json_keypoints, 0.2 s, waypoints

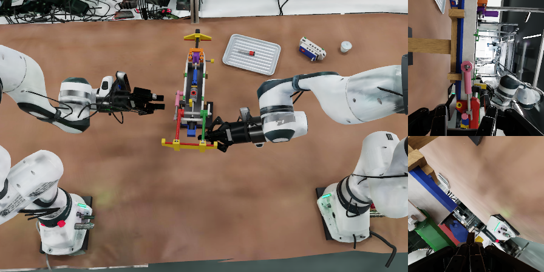R 195 5 232, 7 93 -35, -71 -20 -68, 0. L 331 145 252, -6 -100 -3, 6 -3 100, 49. Camera -271 20 1221, 43 -2 -90, -4 -100 0
{"right": {"points": [186.6, -106.8, 274.9, 202.4, 7.1, 239.2, 188.2, 3.1, 225.6]}, "left": {"points": [338.1, 264.3, 255.7, 333.2, 143.4, 286.7, 328.7, 145.7, 217.6]}}

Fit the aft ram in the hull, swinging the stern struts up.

{"right": {"points": [182.0, -113.6, 309.1, 200.2, 0.1, 274.1, 185.7, -3.4, 260.8]}, "left": {"points": [338.1, 264.3, 255.7, 333.2, 143.4, 286.8, 328.7, 145.7, 217.4]}}
